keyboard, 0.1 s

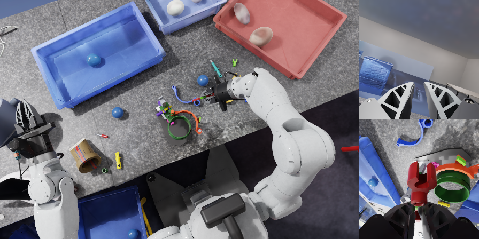R 101 941 333, -63 77 6, 29 31 -90, 8. L -464 668 213, -35 -20 92, 90 -34 27, 13. Camera 1257, 0 97 24, 100 0 0

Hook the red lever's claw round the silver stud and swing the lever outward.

R> x8 L> d48 r3 w25 k5 e6 j8 x1
